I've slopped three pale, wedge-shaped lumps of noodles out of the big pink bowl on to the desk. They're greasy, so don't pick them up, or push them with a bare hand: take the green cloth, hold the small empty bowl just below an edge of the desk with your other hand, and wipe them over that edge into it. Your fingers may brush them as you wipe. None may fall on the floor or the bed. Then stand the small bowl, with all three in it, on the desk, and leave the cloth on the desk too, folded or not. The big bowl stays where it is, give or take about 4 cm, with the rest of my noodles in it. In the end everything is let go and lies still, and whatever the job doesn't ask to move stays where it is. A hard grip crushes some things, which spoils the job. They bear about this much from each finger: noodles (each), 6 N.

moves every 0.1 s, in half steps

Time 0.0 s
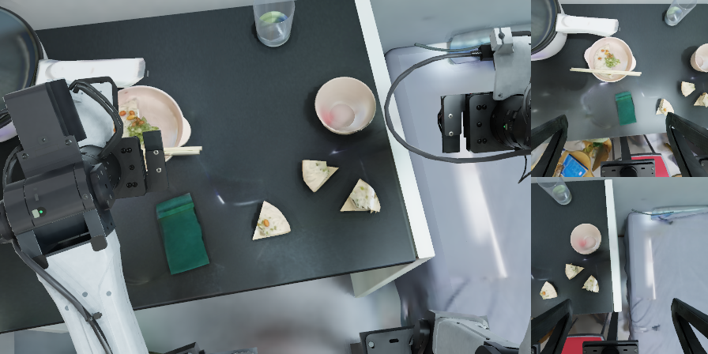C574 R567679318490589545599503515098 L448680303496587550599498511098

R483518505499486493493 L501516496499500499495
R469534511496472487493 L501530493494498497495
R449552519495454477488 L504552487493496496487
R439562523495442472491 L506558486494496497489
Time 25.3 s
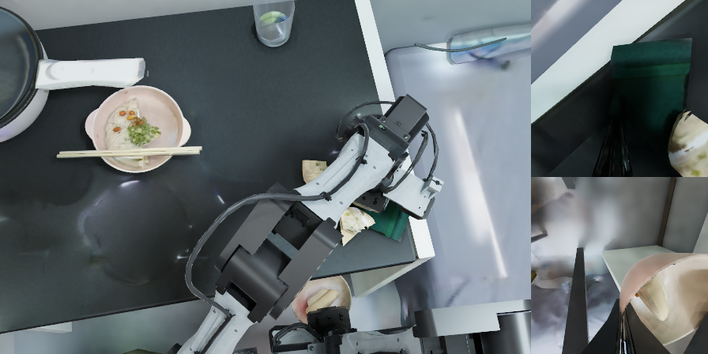C574 R522768260496596528480472594004 L543756313523597496455507411008

L490498484
L490498484
L490498484
L493498487
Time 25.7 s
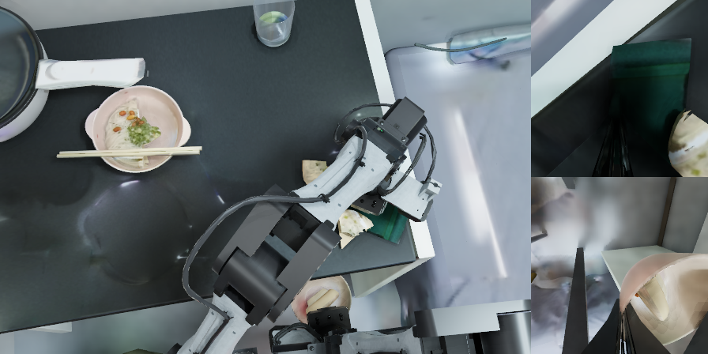C574 R522768260496596528480472594004 L542755312523597496456507411008

L497498494
hold
hold
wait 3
L490498482
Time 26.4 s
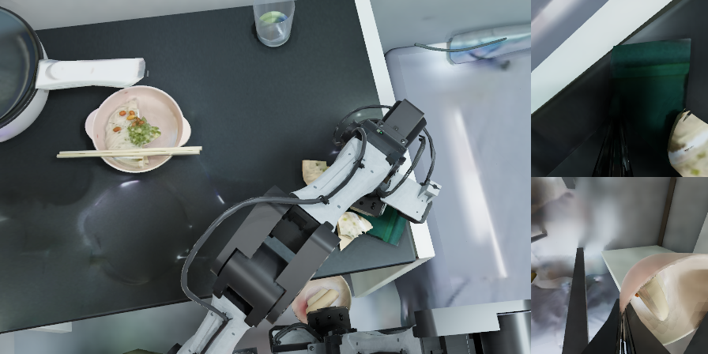C574 R522768260496596528480472594004 L541755311523597496456506410008

L483498463501504499492
L474498445
L471500442
L467498443500496500492
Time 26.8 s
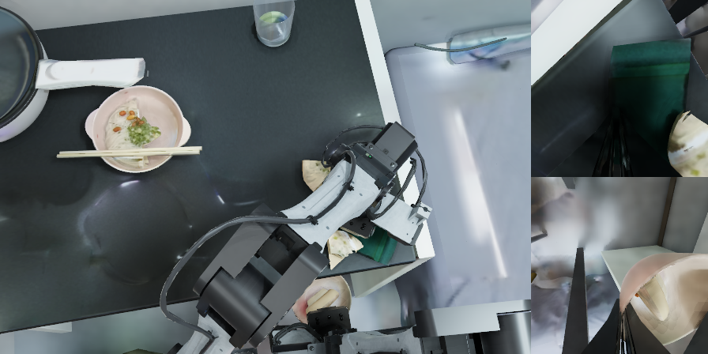C574 R522768260496596528480472594004 L537755302524597495454507411008

L464498446500488500492
L461498449500478500492
L460498450501472501492
L464498460501470501492
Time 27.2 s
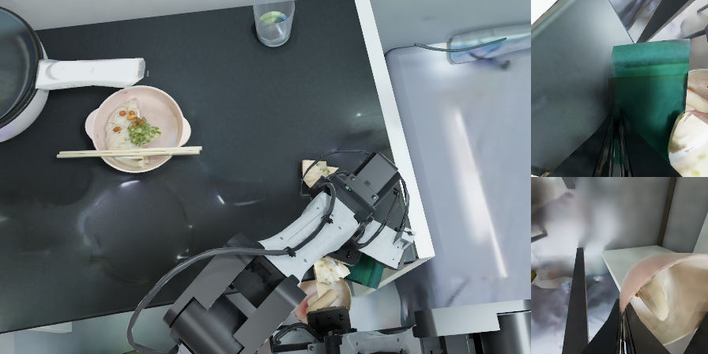C574 R522768260496596528480472594004 L530755291524597497462507408008

L469498469501470501492
L480474500501474501492
L487452521504478501492
L491412551508480500492
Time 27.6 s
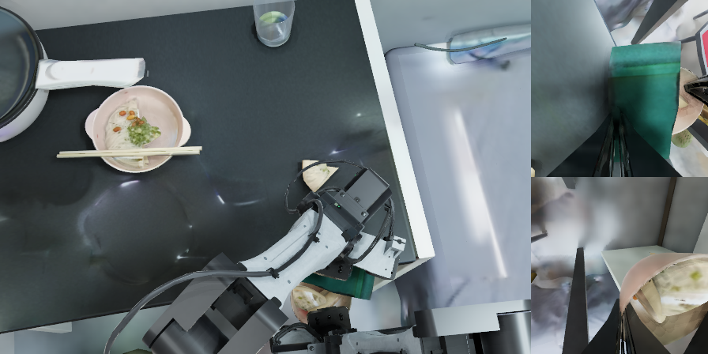C574 R522768260496596528480472594004 L525753286521598497472503404008

L499374579513478496492
L497356612518474493492
L490358624520472492492
L477394643518472493492
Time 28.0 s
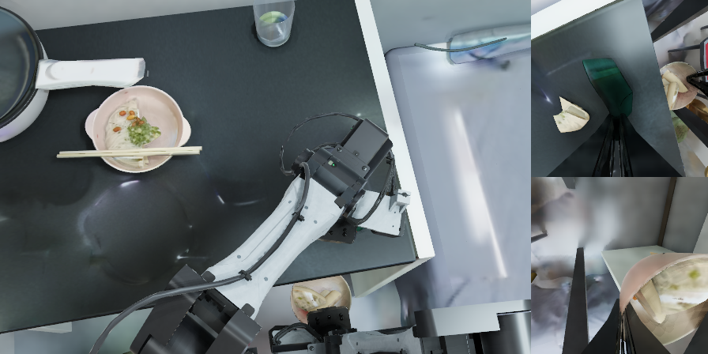C574 R522768260496596528480472594004 L523732300523597505486509401008

L470428658517472497492
L464478655510476502492
L462512641504480504492
L469518606503488506492
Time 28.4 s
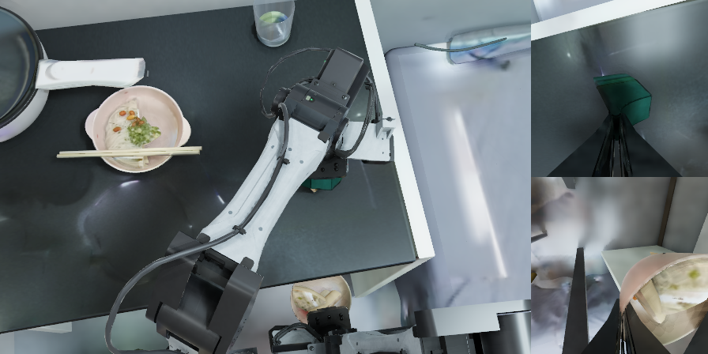C574 R522768260496596528480472594004 L518727323524596514501514401008

L476512582504492504492
L488502551
L491500534
L493502527
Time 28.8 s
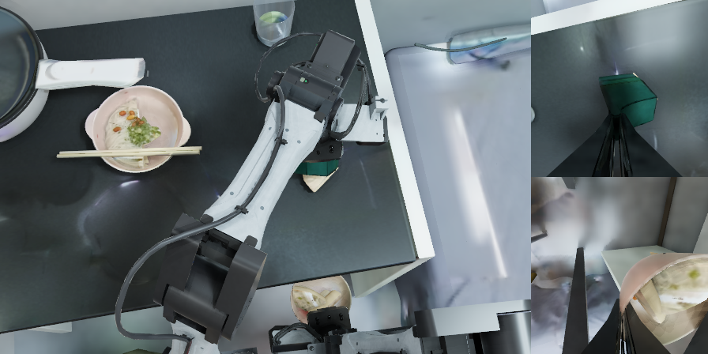C574 R522768260496596528480472594004 L517727328523596515503515401008

L493502524
L493504524
L493504524
L493504518
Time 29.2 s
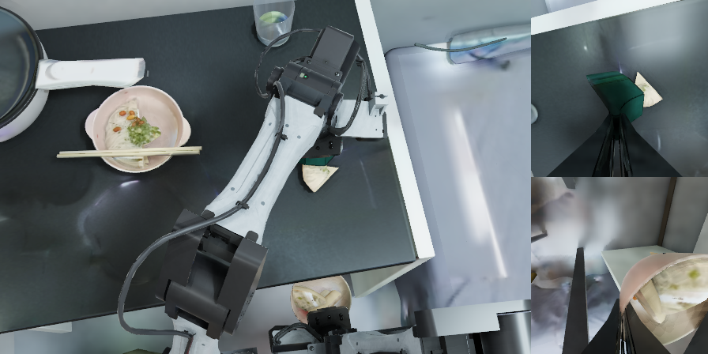C574 R522768260496596528480472594004 L517728330523596516503516401008

L496502510
L499500504
hold
hold
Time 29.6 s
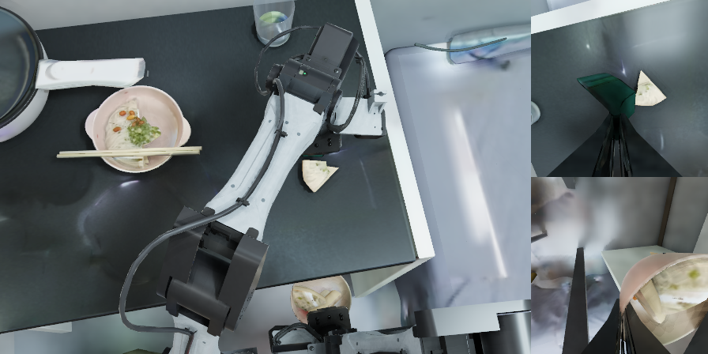C574 R522768260496596528480472594004 L516727331522596516503516401008

hold
hold
hold
hold
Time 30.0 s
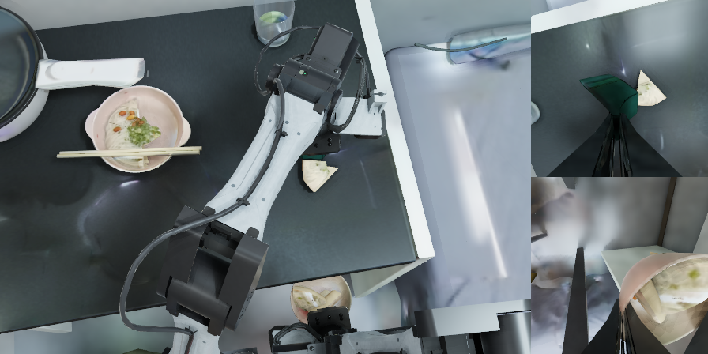C574 R522768260496596528480472594004 L516728331522596516503516401008

hold
hold
hold
hold
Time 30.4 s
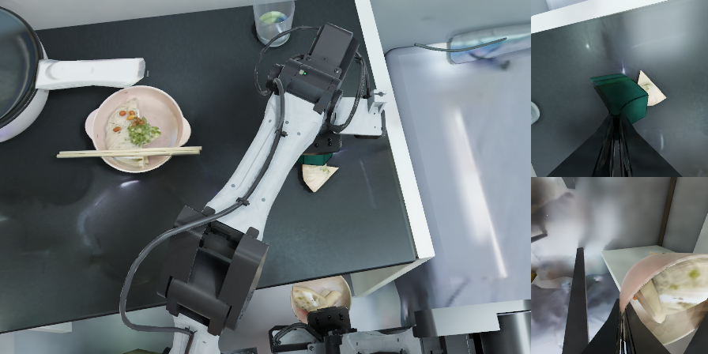C574 R522768260496596528480472594004 L516728331522596516503516401008

hold
hold
hold
hold
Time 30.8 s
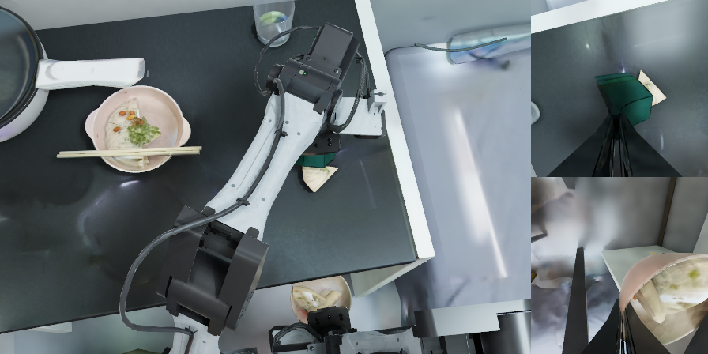C574 R522768260496596528480472594004 L516728331522596516503516401008

hold
hold
hold
hold
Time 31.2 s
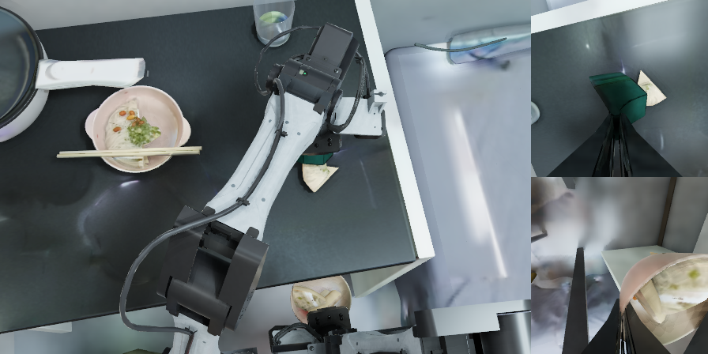C574 R522768260496596528480472594004 L516728331522596516503516401008

hold
hold
hold
hold
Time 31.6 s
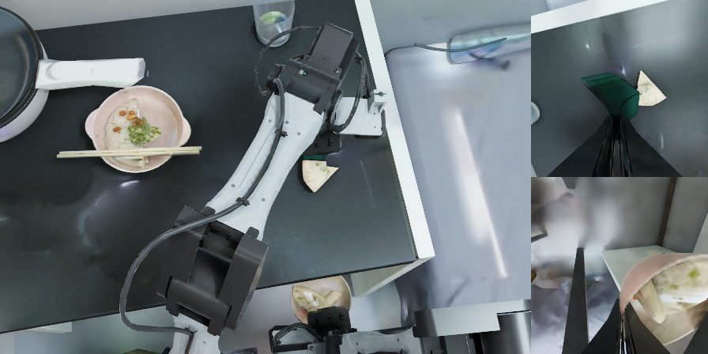C574 R522768260496596528480472594004 L516728331522596516503516401008

hold
hold
hold
hold
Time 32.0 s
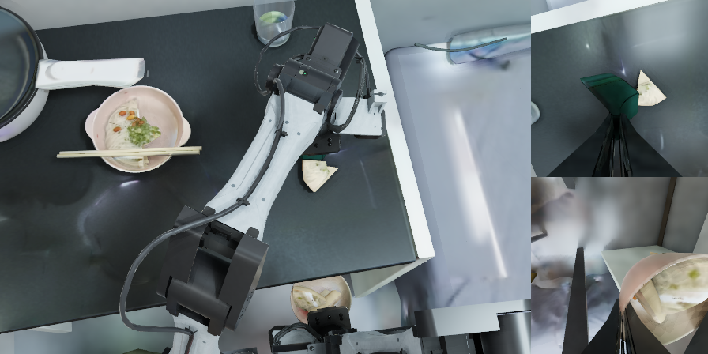C574 R522768260496596528480472594004 L516728331522596516503516401008

hold
hold
hold
hold
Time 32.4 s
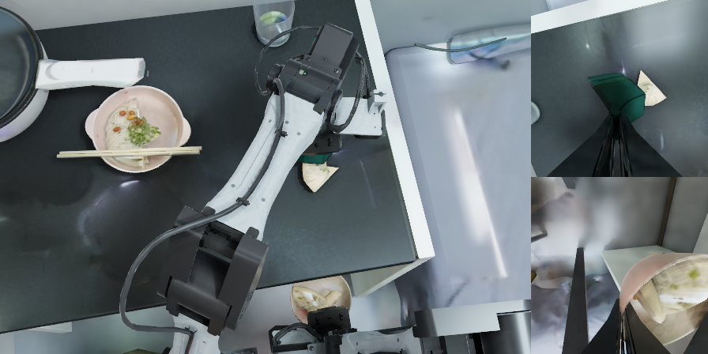C574 R522768260496596528480472594004 L516728331522596516503516401008

hold
L500526506
L498552510
L497582528
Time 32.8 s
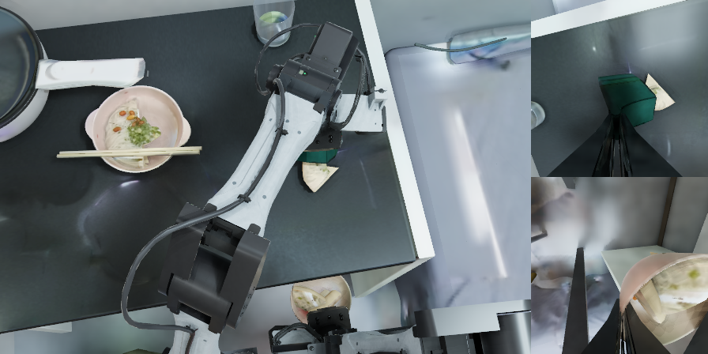C574 R522768260496596528480472594004 L517730334523595519504519402008

L491606534491500503492
L491608551491502503492
L494596562493502501492
L499582554
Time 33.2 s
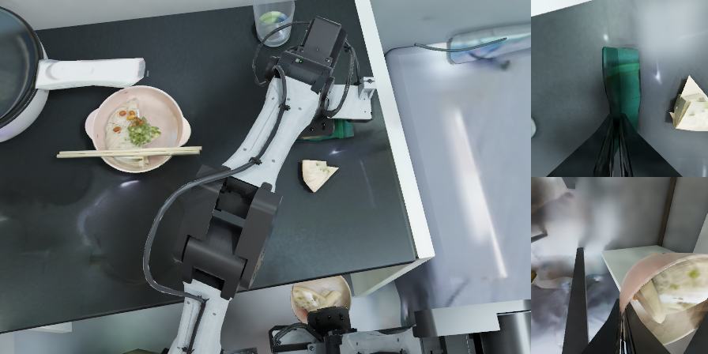C574 R522768260496596528480472594004 L515746344521596517505517402008

L502584540494504500492
L508548523
L511520511506504494492
L512504483504504496492
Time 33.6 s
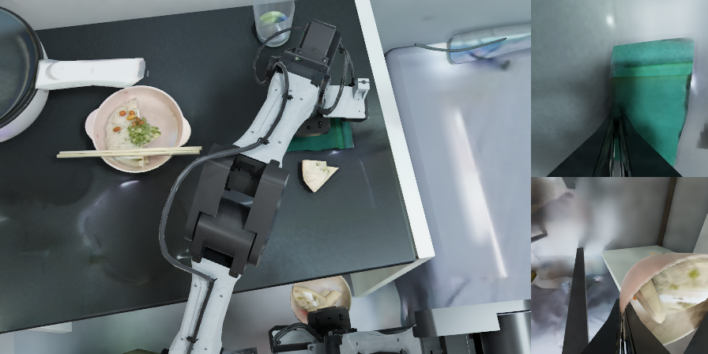C574 R522768260496596528480472594004 L515755349520596517504516401008

L508504453
L507502418494504497492
L504502395490504498492
L511502383487506498492
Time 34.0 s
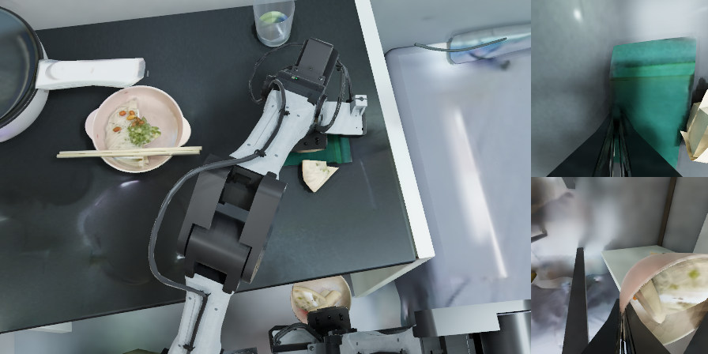C574 R522768260496596528480472594004 L514755340521597516503516401008

L513500379487504498492
L511500380487502496492
L510500381487502496492
L510500398490500496492
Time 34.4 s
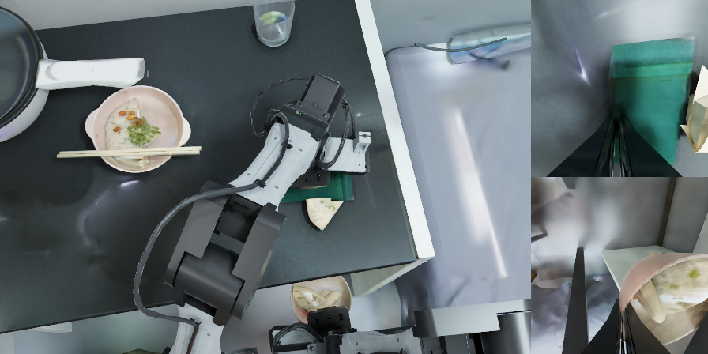C574 R522768260496596528480472594004 L515755323521597510501510401008

L509498415493500496492
L508498442494498497492
L505498462
L506498475
